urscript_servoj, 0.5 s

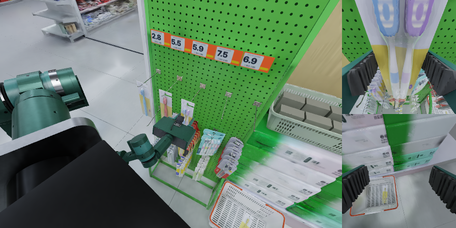R joints -103 79 117 -98 26 44 -11, 553 -467 835, 74 0 -67, -2 -100 -2, 80. L joints 93 96 -60 -114 -114 -67 125, 447 329 1031, 93 22 -28, 23 -97 -1, 58. Torso joints 10. Base. Head 42 48. Camera 39 55 1601, 50 45 -74, 67 -74 1
servoj([-1.7992, 1.3783, 2.0376, -1.7125, 0.4548, 0.7700, -0.1951]) # right
rq_move(0) # right
servoj([1.6297, 1.6745, -1.0557, -1.9872, -1.9930, -1.1657, 2.1845]) # left
rq_move(69) # left
set_torso([0.010])
set_base([0.000, 0.000, 0.0000])
set_head([0.7374, 0.8307])

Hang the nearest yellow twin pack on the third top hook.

servoj([1.5890, 1.6640, -1.0803, -1.9419, -2.0231, -1.1522, 2.1747]) # left
rq_move(78) # left
set_base([0.000, 0.000, -0.0001])
set_head([0.7372, 0.8292])
